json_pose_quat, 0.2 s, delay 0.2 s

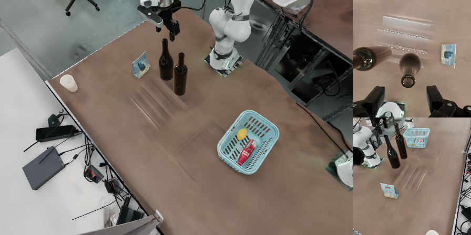R 398 -88 476, 0 1 -100, 14 -99 -1, 65. Camera 867 509 1268, -26 -29 -92, -74 67 0
{"arm": {"position": [0.398, -0.088, 0.476], "rotation": [0.003, -0.998, -0.070, 0.001], "gripper": 0.065}}

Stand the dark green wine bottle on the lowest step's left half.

{"arm": {"position": [0.400, -0.089, 0.463], "rotation": [0.003, -0.998, -0.067, 0.001], "gripper": 0.048}}
